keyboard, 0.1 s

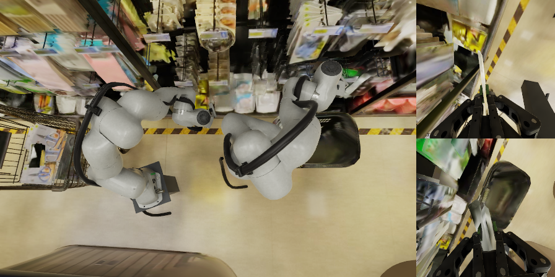R 398 1144 396, 13 99 -3, 52 -10 -85, 31. L -239 1345 406, -33 90 29, 36 41 -84, 9. Camera 1687, -10 98 20, 99 10 0

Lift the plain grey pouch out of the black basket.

R> a5 r6 w4 i1 e3 x31 L> d12 f7 w6 i2 e2 x9
